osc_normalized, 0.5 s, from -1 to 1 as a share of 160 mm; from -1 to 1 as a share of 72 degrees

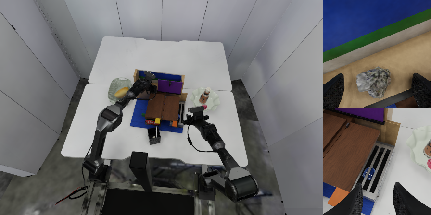R 318 -192 231, 72 25 -65, 33 -94 0, 32. L 565 84 162, 64 -14 -75, -38 -91 -16, 77. Camera -158 -44 1065, 52 3 -85, 9 -100 3

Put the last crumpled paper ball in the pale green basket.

[0.001, 0.000, -0.002, 0.000, 0.000, 0.000, 0.34, 0.001, 0.003, 0.000, 0.000, 0.002, 0.000, 0.57]
